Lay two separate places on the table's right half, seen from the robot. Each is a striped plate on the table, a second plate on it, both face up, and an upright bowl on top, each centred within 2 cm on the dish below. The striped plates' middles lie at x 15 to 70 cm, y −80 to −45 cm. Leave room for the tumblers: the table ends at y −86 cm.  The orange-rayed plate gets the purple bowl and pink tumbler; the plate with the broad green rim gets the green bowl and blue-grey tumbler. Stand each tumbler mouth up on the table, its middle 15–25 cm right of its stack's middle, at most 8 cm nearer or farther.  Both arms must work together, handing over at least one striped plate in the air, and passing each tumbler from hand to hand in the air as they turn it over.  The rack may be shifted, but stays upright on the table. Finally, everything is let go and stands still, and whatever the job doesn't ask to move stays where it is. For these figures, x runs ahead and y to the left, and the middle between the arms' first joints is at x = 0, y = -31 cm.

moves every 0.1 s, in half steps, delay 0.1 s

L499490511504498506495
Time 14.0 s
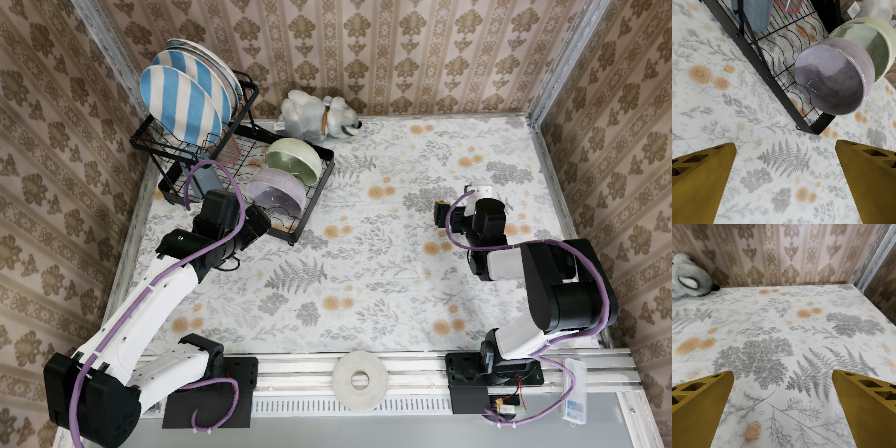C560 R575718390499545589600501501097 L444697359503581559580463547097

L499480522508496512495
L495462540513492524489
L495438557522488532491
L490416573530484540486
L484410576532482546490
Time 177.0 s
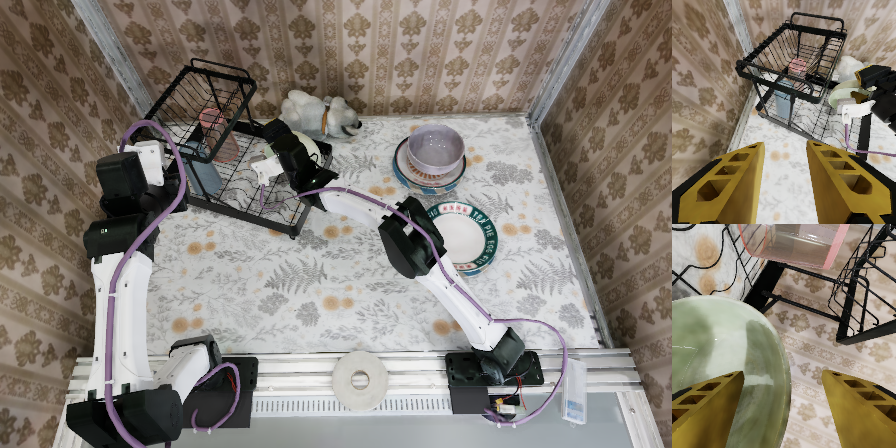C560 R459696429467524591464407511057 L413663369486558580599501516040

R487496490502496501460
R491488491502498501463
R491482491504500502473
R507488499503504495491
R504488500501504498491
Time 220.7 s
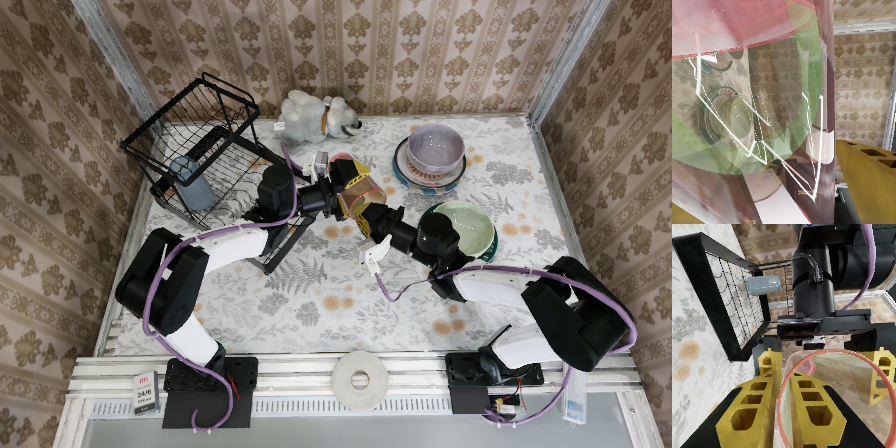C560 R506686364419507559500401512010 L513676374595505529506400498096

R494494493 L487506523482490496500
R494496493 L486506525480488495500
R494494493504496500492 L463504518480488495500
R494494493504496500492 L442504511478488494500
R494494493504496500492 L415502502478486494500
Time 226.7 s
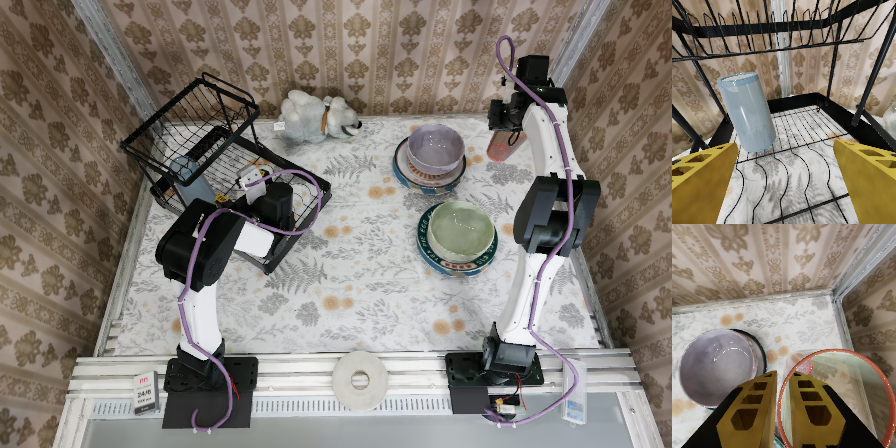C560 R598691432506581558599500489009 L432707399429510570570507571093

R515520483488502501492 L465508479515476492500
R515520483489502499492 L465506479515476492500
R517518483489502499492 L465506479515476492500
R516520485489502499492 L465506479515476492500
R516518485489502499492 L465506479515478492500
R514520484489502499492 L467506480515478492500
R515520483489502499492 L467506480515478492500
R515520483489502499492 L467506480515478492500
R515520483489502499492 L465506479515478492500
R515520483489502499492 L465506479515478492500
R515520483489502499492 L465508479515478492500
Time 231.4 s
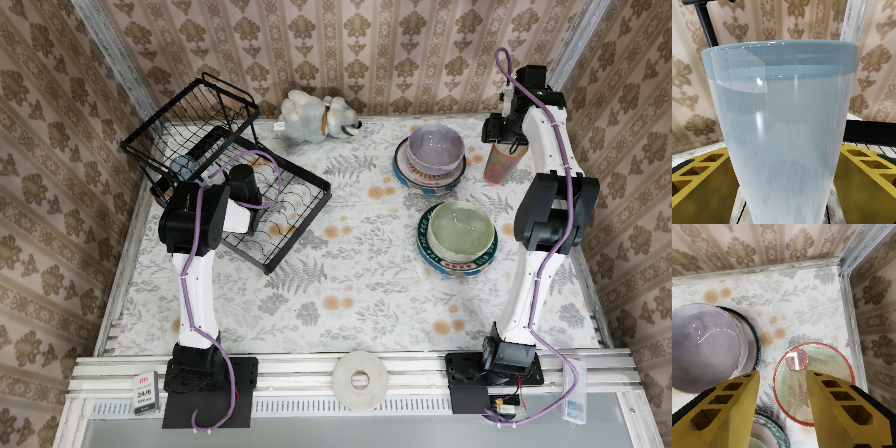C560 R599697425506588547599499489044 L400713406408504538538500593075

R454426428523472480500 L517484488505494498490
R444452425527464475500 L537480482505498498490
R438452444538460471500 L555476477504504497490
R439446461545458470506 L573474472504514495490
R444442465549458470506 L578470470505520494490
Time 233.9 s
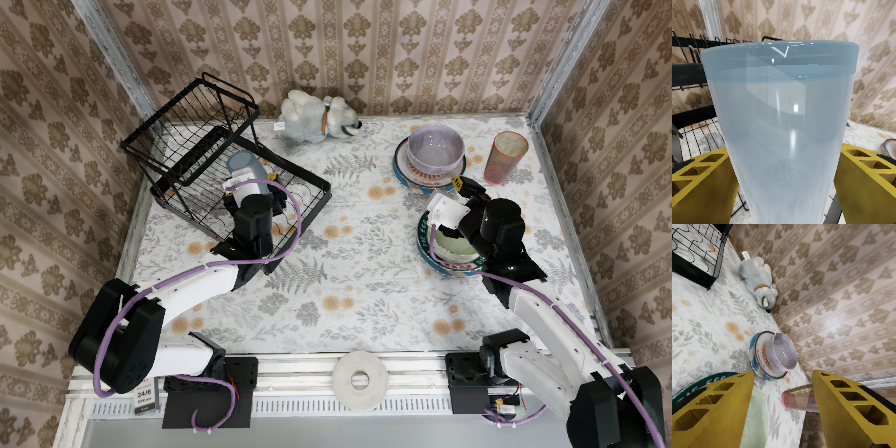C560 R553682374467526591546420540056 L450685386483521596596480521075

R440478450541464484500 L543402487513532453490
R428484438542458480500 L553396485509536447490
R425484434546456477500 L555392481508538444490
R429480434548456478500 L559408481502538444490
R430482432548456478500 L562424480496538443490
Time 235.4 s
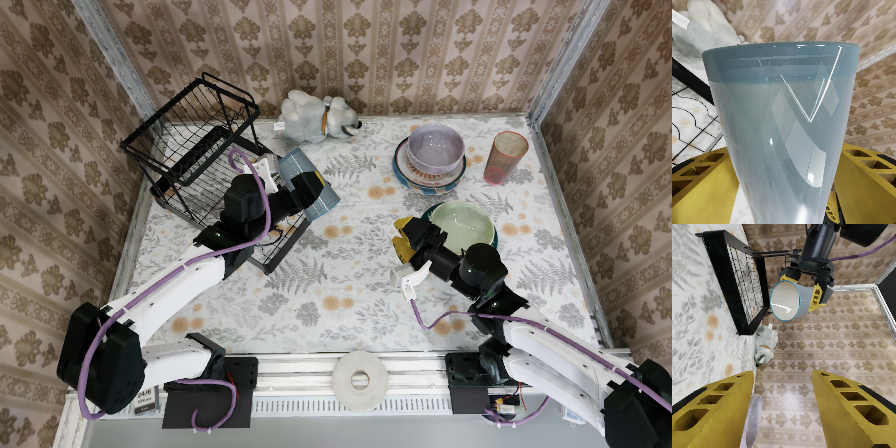C560 R525683351426506567497400506056 L485678376562533571559421485075

R491498481508490502500 L576430489485534442490
R491498481506490501500 L577422492488534441490
R493500481505492503500 L578420490488536441490
R493500481505492503500 L578420488488536441490
R492500483505492503500 L577418487488536441490
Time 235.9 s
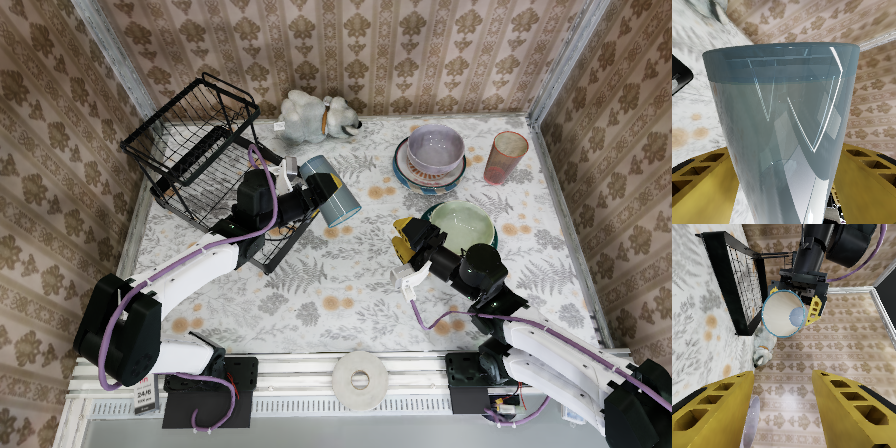C560 R525683350425505566497400505056 L497681374581528552537408492075

R492500483505492503500 L569416488490532445490
R492500483505492503500 L560414486494528451490
R493498481505492503500 L551414486498524457490
R493498481505492503500 L542414491501520461490
R494500484504492502500 L538420494501518465490
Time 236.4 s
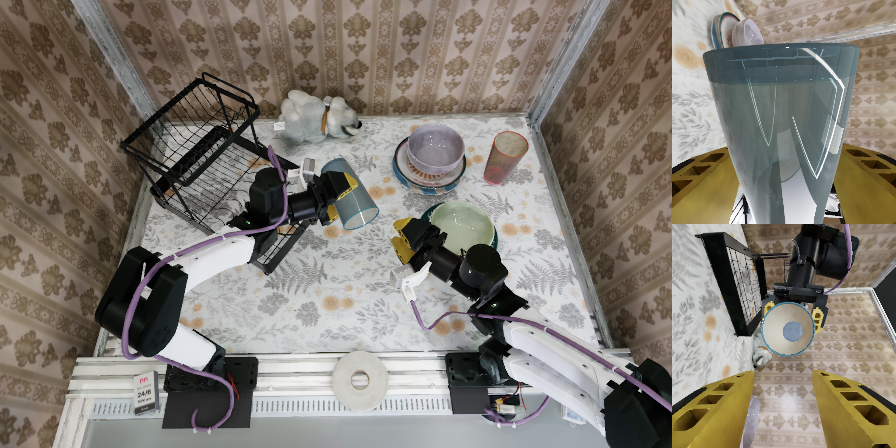C560 R525683350425505566497400504056 L505681373591518538520402499075

R495498487505494503500 L534426494502516468490
R495498487505494503500 L528430493503514470490
R497498488504494502500 L527432495502514472490
R497500488504494502500 L527432495502514472490
R496500489504494502500 L526434497501512474490
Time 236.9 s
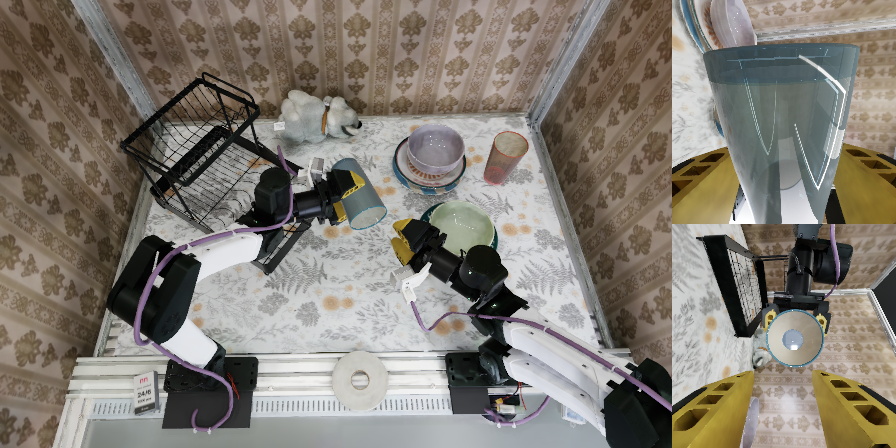C560 R525683350424505565497400504056 L510680372594511531511401502075

R496500489 L520436496504510478490
R496500489 L513436495505506480490
R498500490 L510436498506504483490
R498500490 L509438500506504483490
R498500490 L509440500507504485490
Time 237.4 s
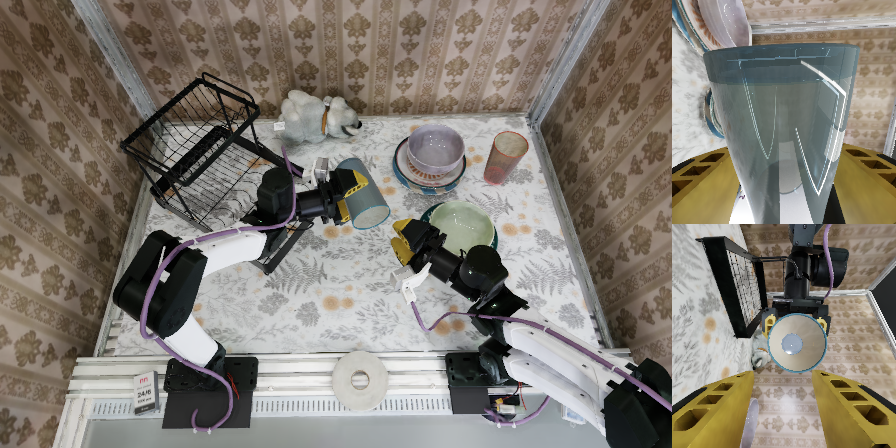C560 R525682349424504565498400503056 L511679372596508528507400503075

R498500490 L509440500507504485490
R498502490 L509442500507502485490
R498502490 L509444500507502485490
R497502492 L507446499507502485490
R497498492 L507446499507502485490
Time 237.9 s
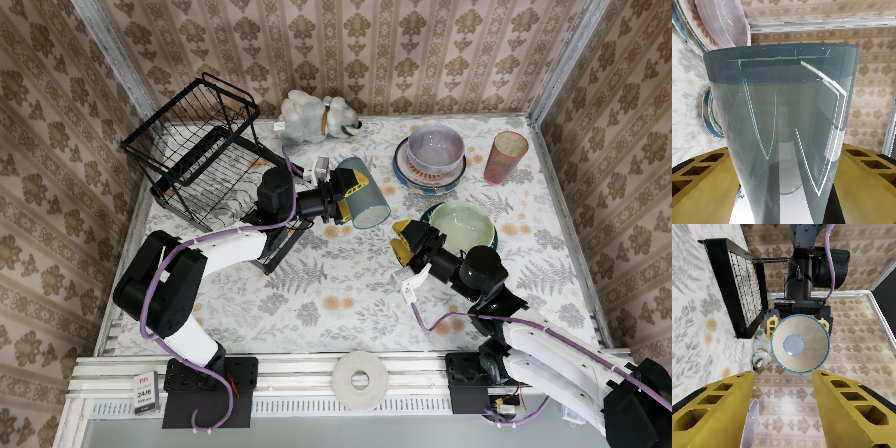C560 R525683349424504564498400504056 L512678372596507528507400503075

R497498492 L506446501507502485490
R499500493 L506446501505502485490
R499500493 L506446501505502485490
R497500492 L506448501504502486490
R499500493 L506448501506502487490
R499500493 L506448501506502487490
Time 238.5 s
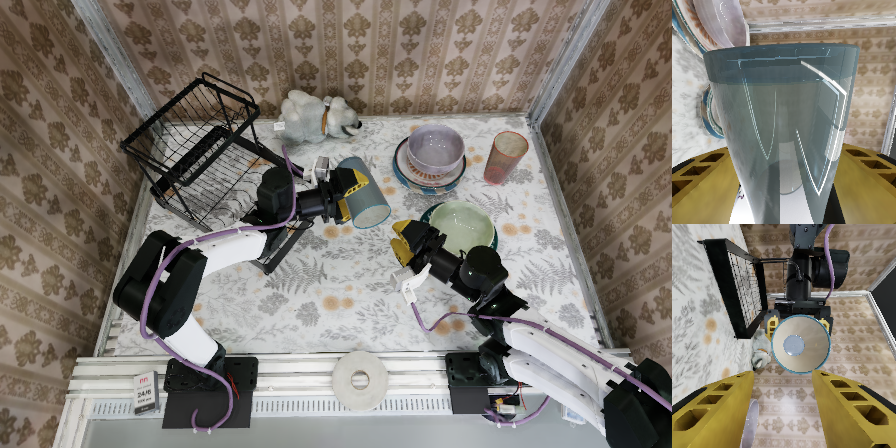C560 R525683349424504564498400503056 L512678372596507528506400503075

R499500493 L506448501506502487490
R499500493 L507448499506502487490
R499500493 L506448501506502487490
R498498495 L507452499506502487490
R498496495 L505456498505502489490
R499494497 L505458498505502489490
R499496497 L505460498505502489490
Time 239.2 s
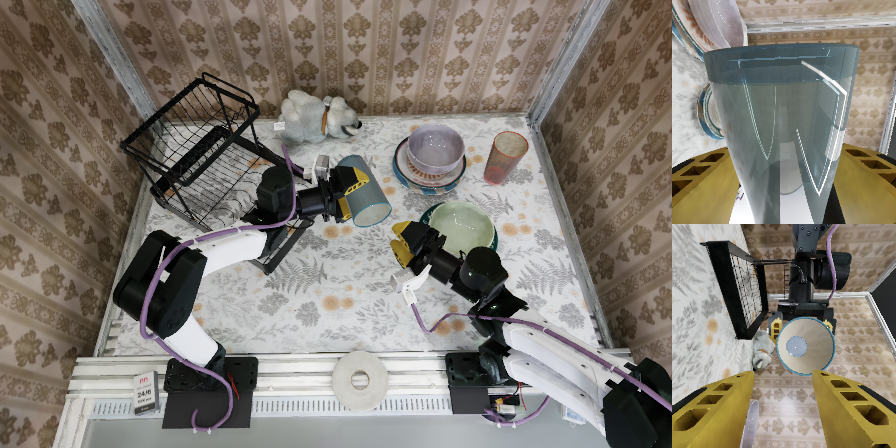C560 R524683349423504564498400503056 L512677372596506528505400502075

R499496497 L505458498505502489490
R499496497 L505460498505502489490
R499496497 L505460498503502488490
R499496497 L505460498503502488490
R499496497 L505462498504502491490
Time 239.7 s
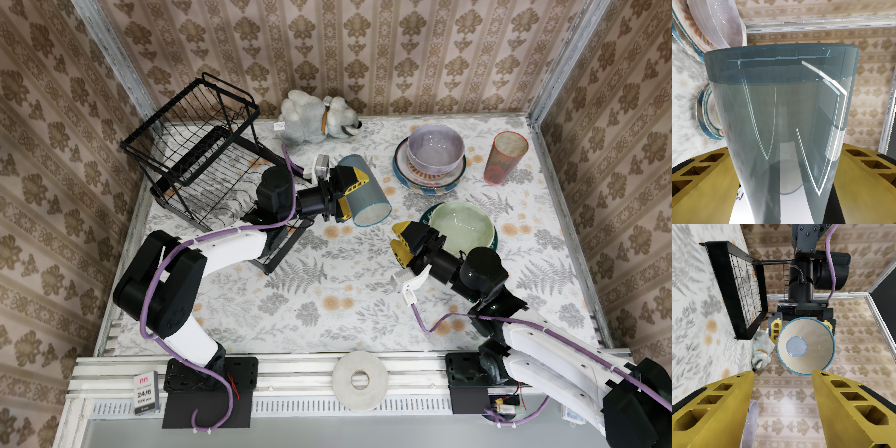C560 R524683349423504564498400503056 L512676372596505528504400502075

R499496497 L505462498504502491490
R499496497 L505464498504502491490
R499496497 L505464498504502491490
L505464498504502491490
L505464498504502491490
L505464498504502491490
L504466497504502491490
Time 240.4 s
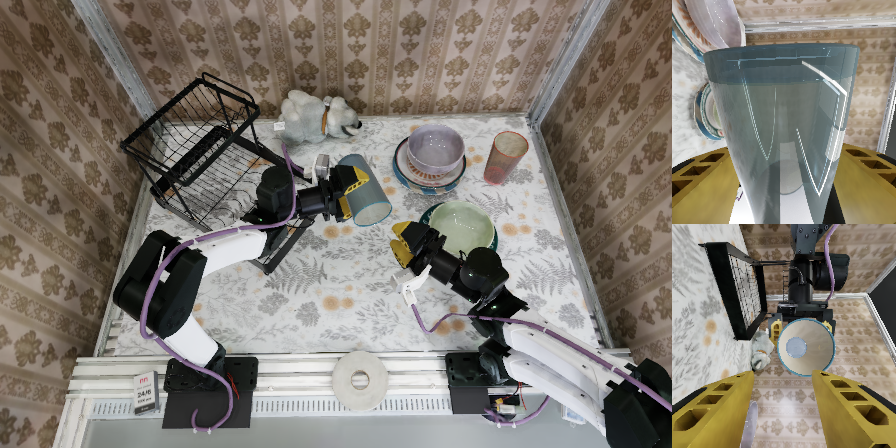C560 R524683348423503563498400502056 L512675372596504527504400502075

L503474499503502493490
L500482500
L500488500
L500492500
L498494499
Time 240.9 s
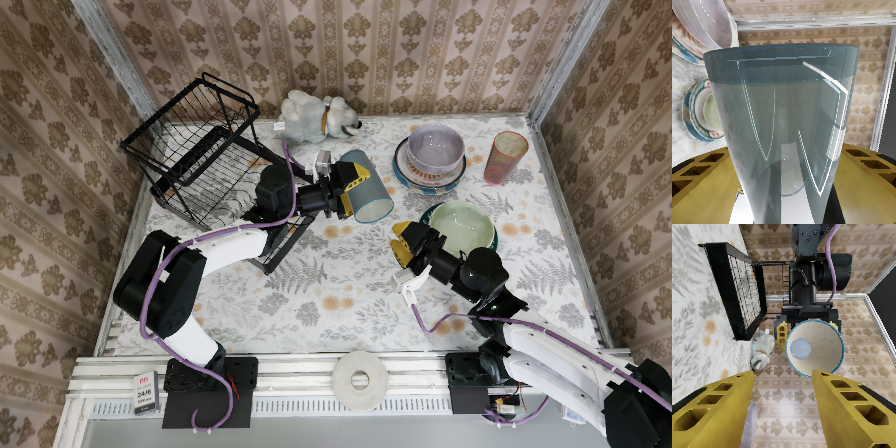C560 R524682348423503563498400502056 L513672372596501526501400501075

L497494501
R485498513 L498494499
R468494525501498498500 L497494501
R452486542 L497494501
R447476552504498502500 L500494500
R456456548510500507500 L499494502
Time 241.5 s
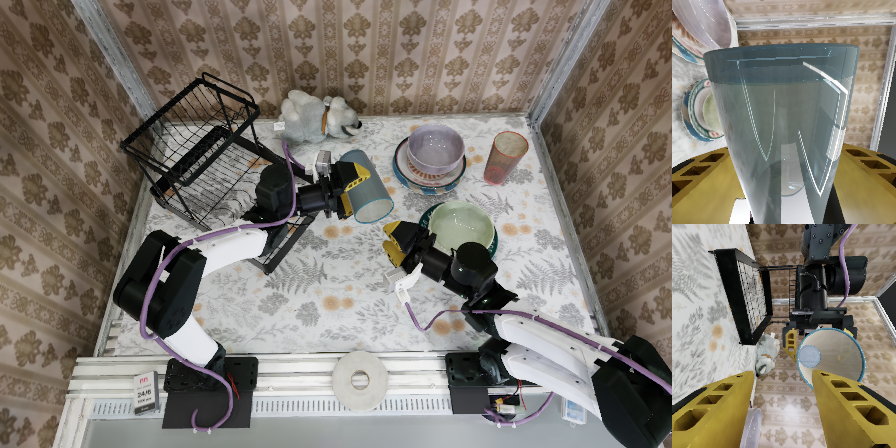C560 R518687351420510560493401508056 L513672372597501526501400501075

R464450540513502510493 L497494501
R468456536511502510493 L497494501
R471468533508504506500 L497494501
R477474531506506505500 L497494501
R480474528506506505495 L499496502
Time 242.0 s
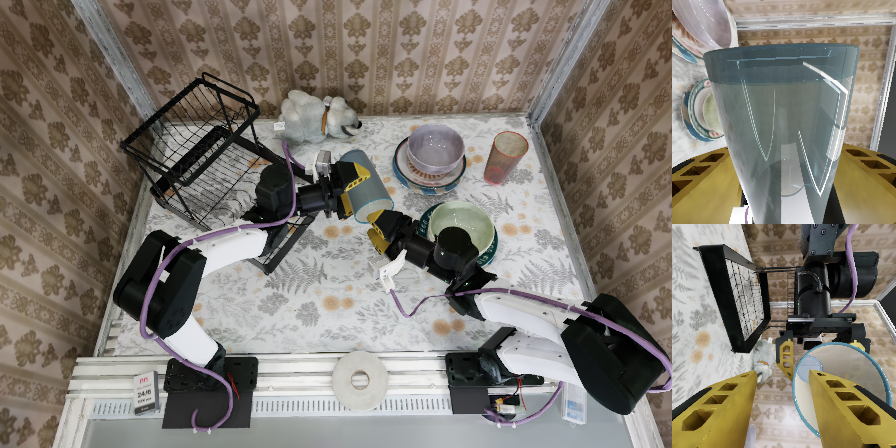C560 R512684356419507558495400505050 L513672372597501526500400501075

R482478529506506505495 L499494502
R484480530505506504500 L497496501
R485480528505506504500 L499496502
R485480528505506504500 L499496502
R488480525505506504500 L499496502
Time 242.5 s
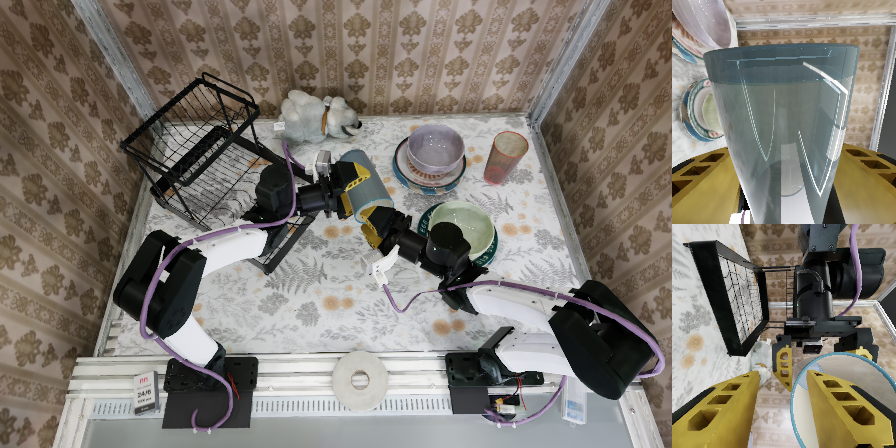C560 R509683358419506558495400504045 L513672372597500526500400501075

R493482521505506504500 L497496501
R496482518505506504500 L497496501
R497484516505506504460 L499496502
R496486518503506504460 L499496502
R497494516500506500477 L499494502
